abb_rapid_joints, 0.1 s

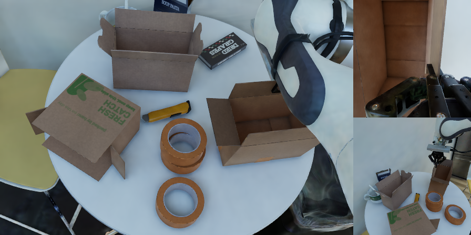R joints -17 10 2 -98 -1 110 68, 601 -158 199, 2 0 -100, 99 12 2, 3. Camera 152 183 824, 50 -14 -85, -7 -99 12
MoveAbsJ [-16.6,9.5,2.0,-97.6,-0.6,109.5,67.6], vmax, fine, tool0;
g_MoveTo 3.1;

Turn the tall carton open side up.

MoveAbsJ [-14.9,22.5,2.3,-80.6,-2.7,100.5,70.3], vmax, fine, tool0;
g_MoveTo 36.5;
